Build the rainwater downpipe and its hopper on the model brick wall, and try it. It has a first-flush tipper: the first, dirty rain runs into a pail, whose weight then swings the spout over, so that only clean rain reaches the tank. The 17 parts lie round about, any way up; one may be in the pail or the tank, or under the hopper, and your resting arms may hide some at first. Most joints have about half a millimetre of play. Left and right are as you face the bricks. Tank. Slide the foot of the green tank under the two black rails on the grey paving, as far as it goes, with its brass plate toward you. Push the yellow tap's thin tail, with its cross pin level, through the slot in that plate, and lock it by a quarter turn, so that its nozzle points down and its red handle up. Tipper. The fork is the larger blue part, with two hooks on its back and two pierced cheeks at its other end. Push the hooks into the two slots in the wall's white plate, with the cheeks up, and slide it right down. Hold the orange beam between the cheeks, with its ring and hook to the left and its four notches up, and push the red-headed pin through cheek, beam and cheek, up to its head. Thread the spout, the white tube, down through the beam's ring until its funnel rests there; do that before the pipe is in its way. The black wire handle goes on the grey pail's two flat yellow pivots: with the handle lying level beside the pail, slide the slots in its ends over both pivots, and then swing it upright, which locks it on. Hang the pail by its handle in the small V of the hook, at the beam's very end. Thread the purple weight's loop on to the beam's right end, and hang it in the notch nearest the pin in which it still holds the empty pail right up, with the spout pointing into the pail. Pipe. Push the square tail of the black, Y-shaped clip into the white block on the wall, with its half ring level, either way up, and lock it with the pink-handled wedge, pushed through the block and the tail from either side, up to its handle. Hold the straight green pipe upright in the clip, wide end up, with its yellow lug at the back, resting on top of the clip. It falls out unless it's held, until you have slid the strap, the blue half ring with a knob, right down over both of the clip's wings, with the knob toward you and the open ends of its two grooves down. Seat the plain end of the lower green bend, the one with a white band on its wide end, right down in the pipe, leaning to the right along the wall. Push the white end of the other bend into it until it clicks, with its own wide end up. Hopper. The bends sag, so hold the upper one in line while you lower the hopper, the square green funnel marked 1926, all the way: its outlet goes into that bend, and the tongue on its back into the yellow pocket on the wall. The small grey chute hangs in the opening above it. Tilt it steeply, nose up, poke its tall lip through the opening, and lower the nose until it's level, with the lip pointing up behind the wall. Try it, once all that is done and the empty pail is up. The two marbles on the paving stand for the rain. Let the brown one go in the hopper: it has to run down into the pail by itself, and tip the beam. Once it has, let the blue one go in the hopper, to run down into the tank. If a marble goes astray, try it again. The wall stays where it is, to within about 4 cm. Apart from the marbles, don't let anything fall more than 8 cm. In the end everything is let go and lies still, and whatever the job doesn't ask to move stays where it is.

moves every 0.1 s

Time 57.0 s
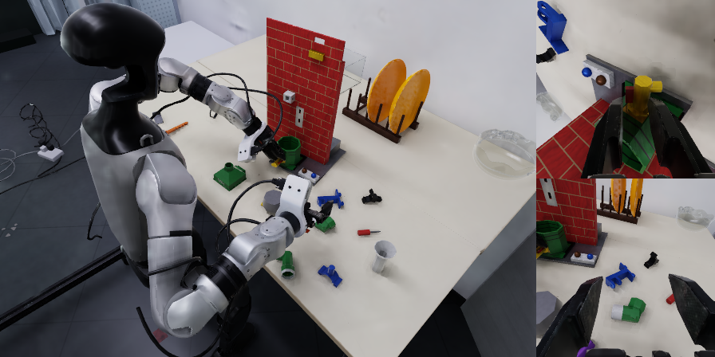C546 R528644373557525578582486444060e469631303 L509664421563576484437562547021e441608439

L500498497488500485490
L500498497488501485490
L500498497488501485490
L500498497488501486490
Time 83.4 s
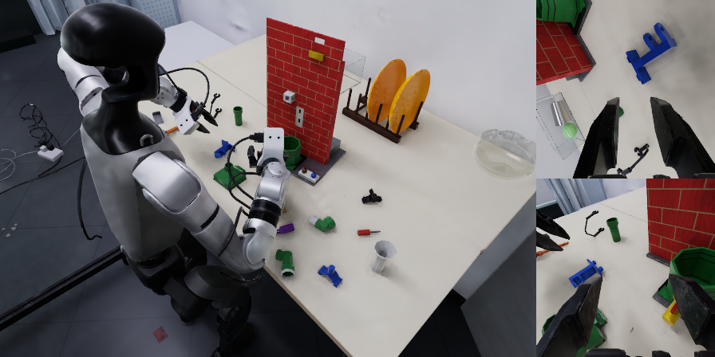C546 R497652424481527595597518514061e492641336 L462655444564575513426566484027e393596435

R547489454506526496500 L508505498529525520500
R545490451504525494500 L507504498529525520500
R540489448502524492500 L507504498529525520500
R537488447500523491500e476493466 L506506495528525521500
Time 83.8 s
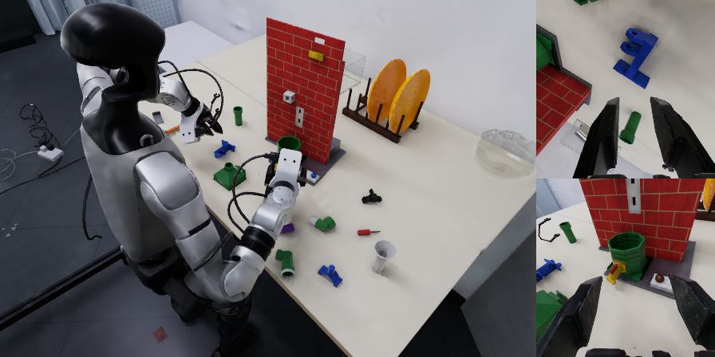C546 R514651404517525595597512479061e484640320 L464658441547585523414538533027e400605440

R533486444498522489500e474490466 L506506497527523520500e528525509
R531484441496522487500 L505506498526522520500e530523507
R525482442494520485500 L505502501521517515500
R521480446493518485500 L505499503517513511500
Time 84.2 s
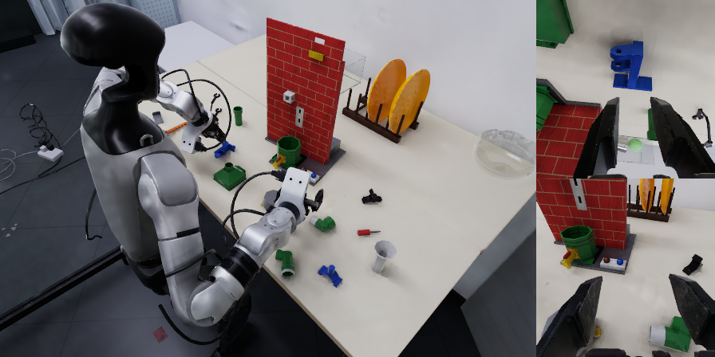C546 R524649386542526587590500456061e475636309 L466661439535587534420510559027e409612443

R515482458494514487500 L502500502509507506500
R510485468495510490500 L502499501504503502500
R505491483497505494500 L503498501
R502496492498502497500 L504497501
